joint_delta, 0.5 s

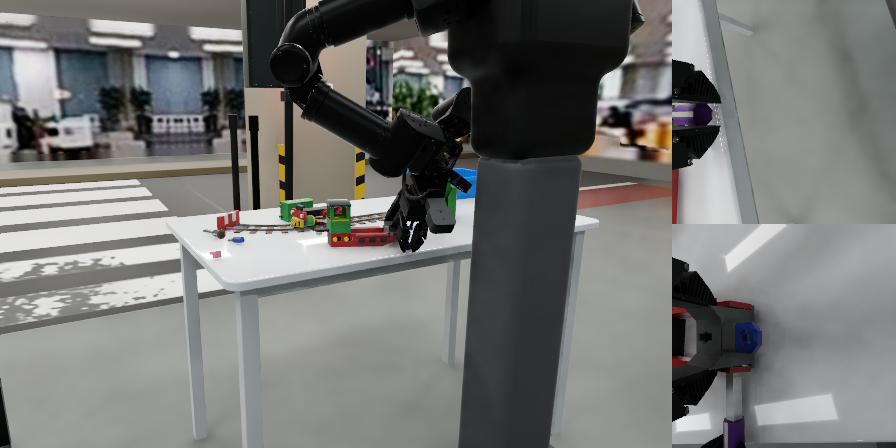R joints 114 -161 -74 -104 99 -38 28, 295 111 48, 17 48 -86, -95 31 -1, 48. L joints 118 131 34 -130 -103 23 -68, 187 140 21, 49 -15 -86, 30 95 1, 18. Camera -729 828 344, 86 -46 -23, -47 -88 0

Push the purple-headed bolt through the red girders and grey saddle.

R500501500500498500494455 L491504510504509499505496
